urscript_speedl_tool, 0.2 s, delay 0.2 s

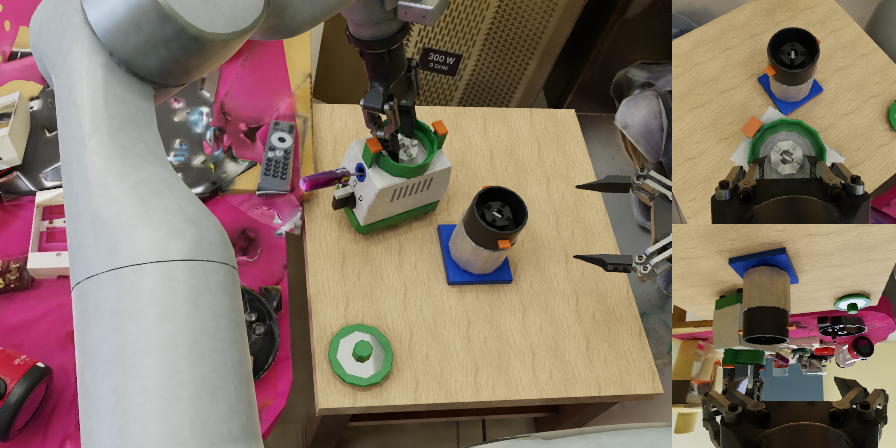R 377 684 441, -92 34 18, -19 0 -98, 96. L 187 741 571, 33 93 -17, -46 1 -89, 40. Camera 869, 12 85 51, 99 -14 0

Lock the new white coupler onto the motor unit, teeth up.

speedl(in_tool([0.000, 0.000, 0.000, 0.00, 0.00, 0.00]), a=5) # right
rq_move(1) # right
speedl(in_tool([-0.001, -0.004, -0.041, 0.01, 0.00, 0.00]), a=5) # left
rq_move(141) # left
